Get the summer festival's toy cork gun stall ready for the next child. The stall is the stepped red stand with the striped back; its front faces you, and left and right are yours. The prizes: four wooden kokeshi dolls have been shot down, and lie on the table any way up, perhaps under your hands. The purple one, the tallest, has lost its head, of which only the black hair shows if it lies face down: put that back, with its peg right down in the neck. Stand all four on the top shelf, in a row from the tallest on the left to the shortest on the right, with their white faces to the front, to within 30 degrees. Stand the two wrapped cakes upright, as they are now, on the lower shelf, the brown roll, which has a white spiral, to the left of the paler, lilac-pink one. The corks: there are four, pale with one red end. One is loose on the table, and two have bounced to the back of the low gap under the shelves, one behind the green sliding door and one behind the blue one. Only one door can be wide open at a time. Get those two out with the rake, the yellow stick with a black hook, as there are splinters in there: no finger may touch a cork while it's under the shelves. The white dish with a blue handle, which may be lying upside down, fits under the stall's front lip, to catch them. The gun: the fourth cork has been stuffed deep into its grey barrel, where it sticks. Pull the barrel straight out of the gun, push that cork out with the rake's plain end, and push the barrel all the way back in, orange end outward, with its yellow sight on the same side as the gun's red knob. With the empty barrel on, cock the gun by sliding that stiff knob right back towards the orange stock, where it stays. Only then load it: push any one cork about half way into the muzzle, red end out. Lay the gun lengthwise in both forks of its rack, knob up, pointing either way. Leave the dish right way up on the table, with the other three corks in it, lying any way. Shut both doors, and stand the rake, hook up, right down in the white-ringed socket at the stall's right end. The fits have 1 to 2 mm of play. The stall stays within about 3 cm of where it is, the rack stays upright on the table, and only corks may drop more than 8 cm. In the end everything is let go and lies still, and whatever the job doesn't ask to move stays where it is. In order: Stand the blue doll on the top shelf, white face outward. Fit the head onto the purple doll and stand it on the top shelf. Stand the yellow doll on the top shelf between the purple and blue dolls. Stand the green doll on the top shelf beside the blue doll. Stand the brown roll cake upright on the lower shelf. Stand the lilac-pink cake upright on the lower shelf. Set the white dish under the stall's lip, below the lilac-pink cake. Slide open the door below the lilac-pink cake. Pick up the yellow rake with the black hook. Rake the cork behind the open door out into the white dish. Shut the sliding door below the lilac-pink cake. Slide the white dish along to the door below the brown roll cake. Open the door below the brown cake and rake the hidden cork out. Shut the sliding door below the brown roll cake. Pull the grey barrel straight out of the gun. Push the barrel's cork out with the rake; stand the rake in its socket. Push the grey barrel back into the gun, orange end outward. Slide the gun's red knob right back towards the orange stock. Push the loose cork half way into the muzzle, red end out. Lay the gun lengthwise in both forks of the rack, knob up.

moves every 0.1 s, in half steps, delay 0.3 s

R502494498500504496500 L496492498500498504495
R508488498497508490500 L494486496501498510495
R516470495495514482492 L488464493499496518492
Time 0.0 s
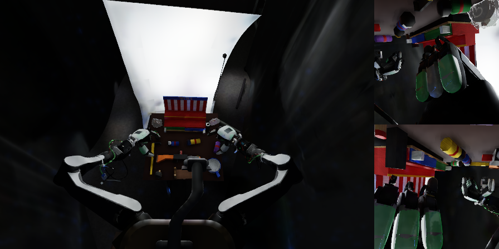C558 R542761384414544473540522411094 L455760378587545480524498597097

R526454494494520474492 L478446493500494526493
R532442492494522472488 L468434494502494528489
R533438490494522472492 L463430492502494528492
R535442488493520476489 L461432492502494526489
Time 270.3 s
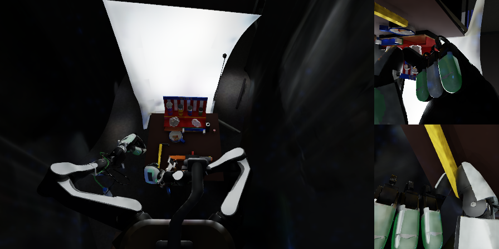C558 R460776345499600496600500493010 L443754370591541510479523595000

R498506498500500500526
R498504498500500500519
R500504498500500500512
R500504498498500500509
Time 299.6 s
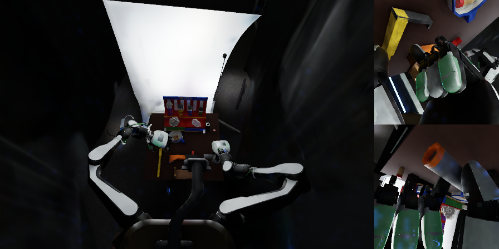C558 R541767365433574504495500400020 L462773377499588452600501498034

L502514500
L502518500
L502516500
L502510500500500500490
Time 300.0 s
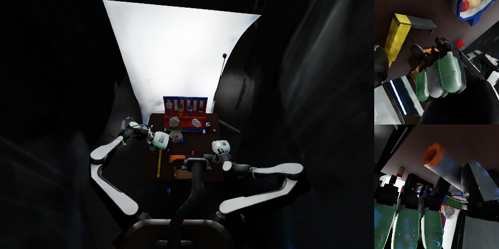C558 R541767365433574504495500400020 L462776377499588452600501498034

L500506500500500500490
L500504500500500500483
L500504500500500500488
L500504500500500498480
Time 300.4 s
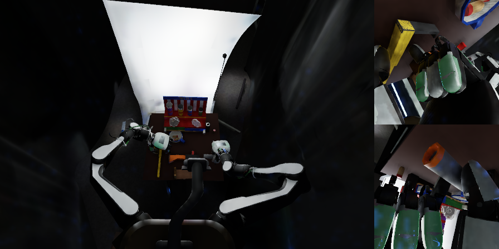C558 R541767365433574504495500400020 L463778377498588452600501498029

L500504500498500500485
L500504500498498500490
L500502500500500500490
L500502500500500500490
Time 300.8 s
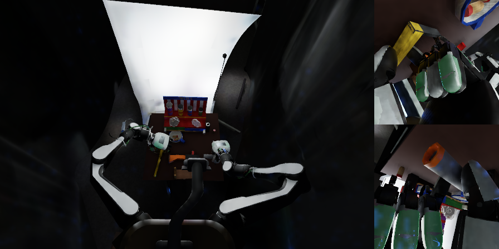C558 R541767365433574504495500400020 L463778377499588452600500498014

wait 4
L500482500
L500462500
L506438504506502498490
L510422505510504495490
L506432506510504497490
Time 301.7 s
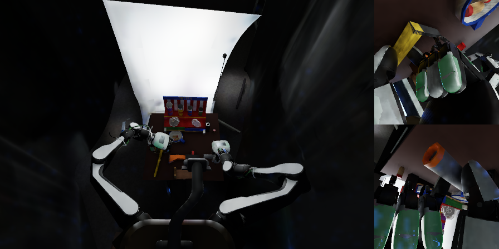C558 R541767365433574504495500400020 L463777377498587451600501498014

L521440511520510495490
L535442514528516492490
L549438513531520488490
L553438513533520488490
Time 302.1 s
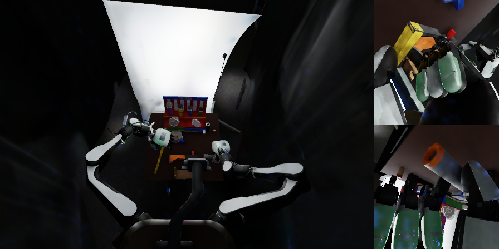C558 R541767365433574504495500400020 L466766377498589455600499495014

L549440513531520490490
L549440513531520490490
R494498502502500498490 L551440513533522488490
R490494507506498494490 L553442511533522488490
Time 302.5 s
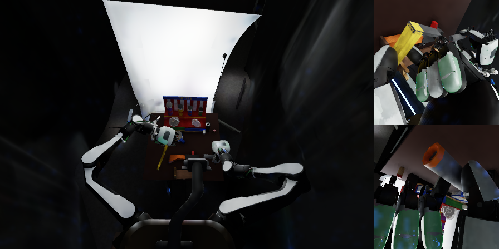C558 R541767365433574504495500400020 L475755380499597476598496480014

R475484518513494487490 L553442511531520490490
R459478522517490481490 L553442511531522490490
R443478525519488479490 L555442511531522490490
R437478526521486479490 L555442509531522490490
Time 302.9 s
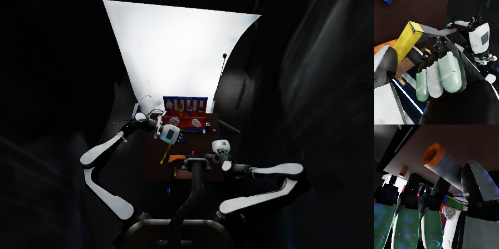C558 R542767366437578506495503400020 L483744384504600499594496466014

R435480526521486477490 L557442509531522490490
R435482526521486477490 L557442509531522490490
R433484526521484479490 L557442511531524490490
R436486528521484477490 L557442509531524490490
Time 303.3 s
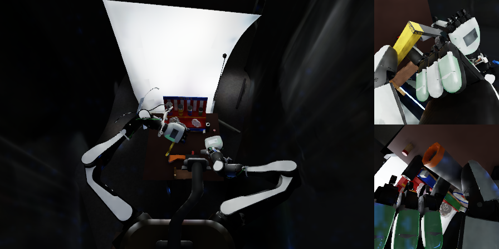C558 R535762372453587513505517402020 L492734387511597520588500453014

R440488528521486475490 L557442509532522492490
R438490528521486477490 L555444511532520492490
R437490526521484477490 L555442511531522490490
R437492526521484475490 L555442511531522490490
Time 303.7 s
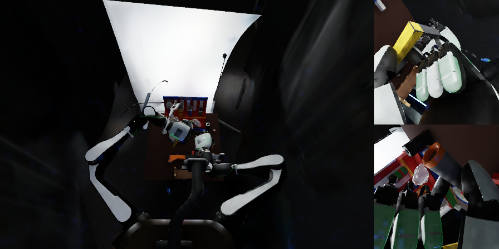C558 R527758377467592521517528406020 L502725389520591536581505441014

R440496528521486475490 L553446513530520492490
R442498528521486475490 L551448511528520492490
R441500526521486475490 L538460506522516495490
R443502525521486475490 L528472502514510495490
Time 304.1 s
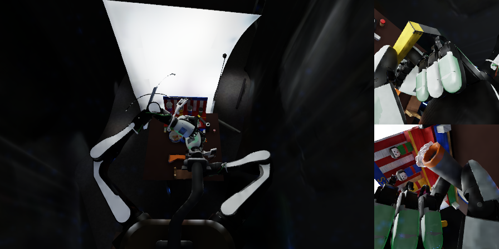C558 R519755383483593533532537413020 L511714392532579552572515433014

R443502525521486475490 L514486501506506498490
R446504527520486473490 L506494502
R447506525521486475490
R453508523517488479490
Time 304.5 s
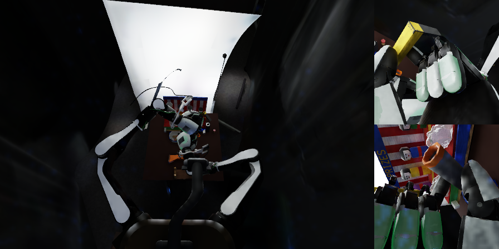C558 R510753389497588547547542422020 L519707393541569560566523428014

R463508516511490483490
R471506512509492485490
R475504512509494487490
R479504511509496489490
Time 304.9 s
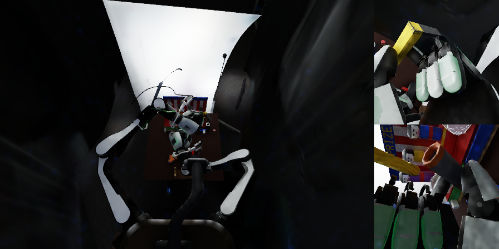C558 R502753395508580559561543433020 L519706394541569560565523428014

R481504509508496492490
R482504507508496492490
R488502505504496496490
R488502505504496496490
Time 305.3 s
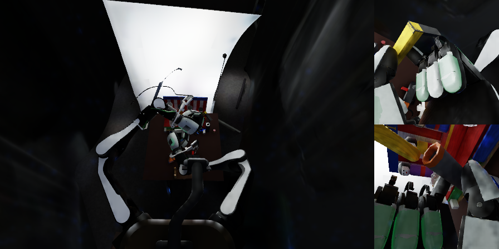C558 R497754397513575565567541439020 L519706394542568560565523428014

R488500507506496492490
R490500507506498494490
R492502502
R496502500
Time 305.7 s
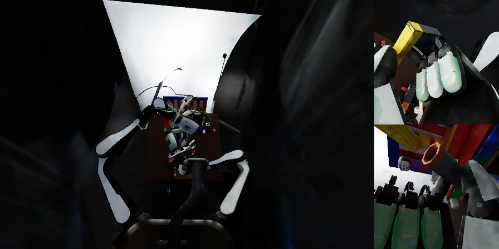C558 R495754399515572568571540442020 L519706394542568560565523428014

hold
hold
hold
L498504500
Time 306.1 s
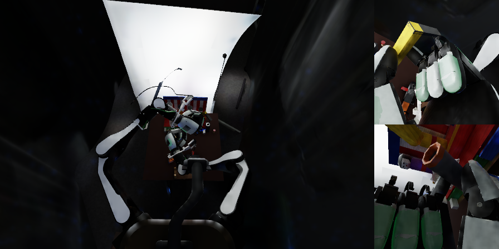C558 R494754399516571569572540443020 L519706394542568560565523428014

L494506500498504500490
L492512500
L490516503496502500490
L492516500
L490516501
L492516502
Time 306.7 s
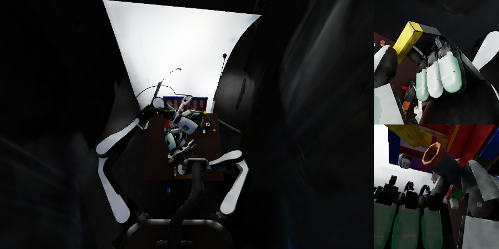C558 R494754399516571569572540443020 L519706394543568559564523426014

L492516502
L490516503
L488516503
L488516503
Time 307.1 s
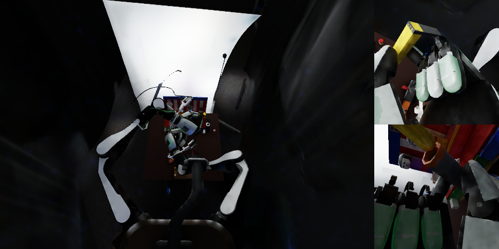C558 R494754399515571569572540443020 L518709393544569558563523425014

L488516503
R500496500 L490514505
R500496500 L490514505
R500494500 L492512504
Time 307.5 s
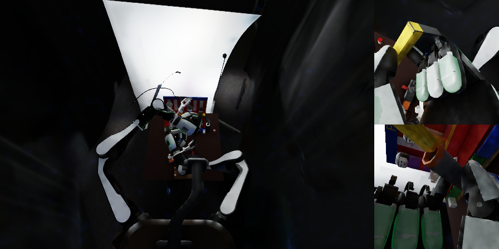C558 R494756399515572568572539443020 L518710393545569557563521425014

R500494500 L492510504
R500494502 L492510502
R498494500 L492510504
R498494500 L492510504
R498494500 L492510504
R498494500 L492510504
R500494502 L492510502
R500494502 L492510502
R500494502 L492510504
R498494500 L492510504
R500494500 L494510504
R500494500 L494510502
R500494500 L494510502
R498494502 L494510504
R498494502 L492510504
R498494500 L494510502
R498494500 L494510502
R498494500 L494510504
R500494502 L492510504
R500494502 L494510502
R500496502 L494510502
R498496500 L494510502
R498496500 L492510504
R498496500 L494508504
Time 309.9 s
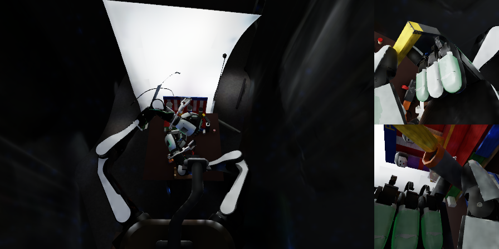C558 R494756398515572568572539442020 L518710393546568557562522425014

R498496500 L496506502
R498496500 L500498502
R500496502 L502492502
L506486500
L506484500
R502504500 L506488500
R502506498 L506490500
R500508498 L504492500
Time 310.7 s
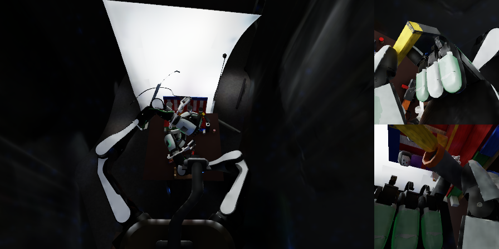C558 R493755398515571569572540444020 L517709394544569558563522426014

R502508500 L504496500
R500508500
R500508498
R500508498
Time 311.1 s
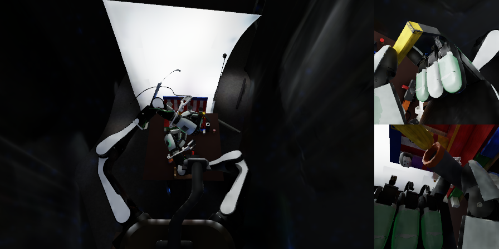C558 R493754399515570570572540443020 L518708394544569558563522426014

R500508498
R500508500
R500508500
R500506498
R500506498
R500506500
R500506500
R500506498
R500506498
R500506498
R500506500
R500506500
R500504500
R500504498
R500504498
R500504500
hold
R500504500
R500504500
R500504498
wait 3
L496502498500504502490
L492504496498506502490
L490506499
L490510501
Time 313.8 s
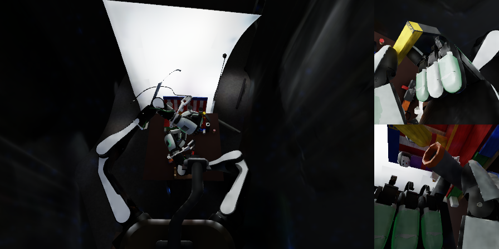C558 R493755399515571569572540443020 L518708394544569558563522426014

L494510500
L492514500
L492516500
L492514502
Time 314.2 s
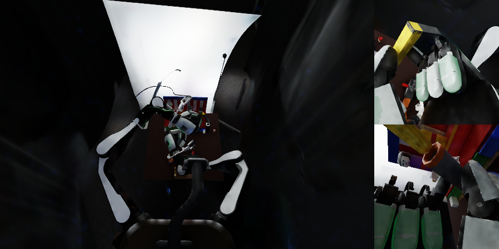C558 R493755399515571569572540443020 L517708393544570556561522424014

L490514503
L490516503
L490514503
R498496502 L492512502
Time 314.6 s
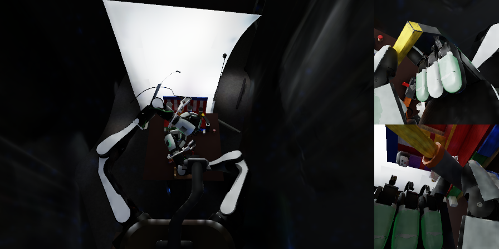C558 R493756398515571568572539443020 L517710393545570556561522424014

R500496502 L492510502
L494506500
L496504500
L496504500
